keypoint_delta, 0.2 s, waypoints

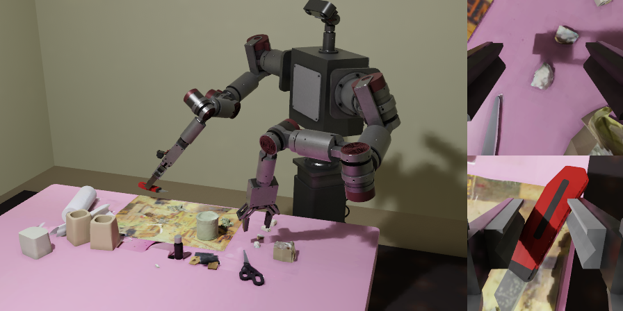R -310 799 1890, -63 78 1, 10 6 99, 33. L 71 808 1559, -8 92 38, 96 -2 27, 59. Camera 869, 0 34 94, 100 0 0

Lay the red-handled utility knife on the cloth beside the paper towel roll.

R472507504515507512503504446 L501502499504500501496500499
